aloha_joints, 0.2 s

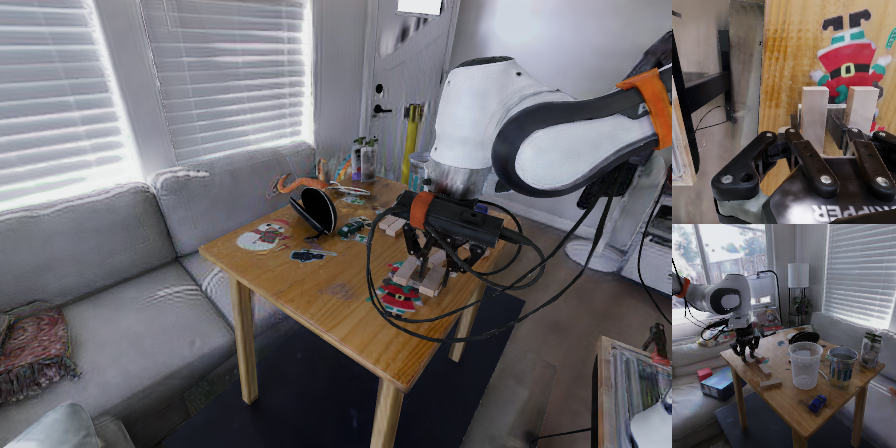R joints -8 -15 20 -138 5 125 98, 447 102 33, 0 0 -100, 100 3 0, 38. Camera 336 588 404, 48 -72 -50, -82 -57 2
[-0.141, -0.255, 0.356, -2.411, 0.091, 2.177, 1.708, 0.44]

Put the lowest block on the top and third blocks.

[-0.141, -0.261, 0.355, -2.395, 0.092, 2.155, 1.707, 0.43]
